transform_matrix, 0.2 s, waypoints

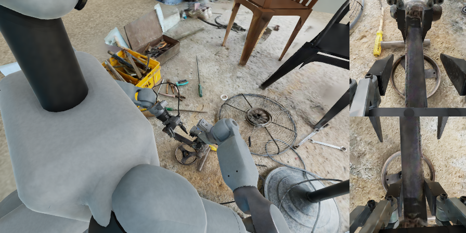R 360 8 151, -14 41 -90, 94 34 0, 28. L 340 59 181, 26 -73 -63, -94 -34 1, 62. Camera 24 -265 996, 36 46 -81, 79 -61 0
right matrix: -0.304 0.942 -0.142 0.360 0.849 0.335 0.408 0.008 0.432 0.004 -0.902 0.151; gripper: 0.028
left matrix: 0.220 -0.940 0.263 0.340 -0.588 -0.342 -0.733 0.059 0.779 0.006 -0.627 0.181; gripper: 0.062

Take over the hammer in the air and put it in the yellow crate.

right matrix: -0.304 0.942 -0.143 0.360 0.850 0.336 0.407 0.008 0.431 0.003 -0.902 0.151; gripper: 0.000
left matrix: 0.223 -0.939 0.262 0.345 -0.587 -0.344 -0.733 0.045 0.778 0.010 -0.628 0.161
